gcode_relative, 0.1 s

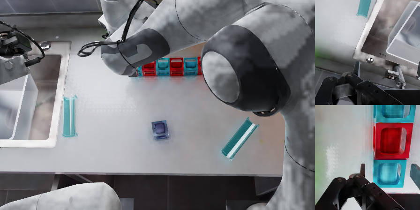R 494 144 37, 0 0 -100, -100 -1 0, 70. L 349 402 314, 27 11 -96, -39 92 0, 88. Camera -2 2 912, 37 7 -92, 2 -100 -7

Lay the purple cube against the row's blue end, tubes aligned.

T1 G91 G1 X-0.3 Y-0.1 Z2.3 A0.0 B0.0 C0.0 S69.7
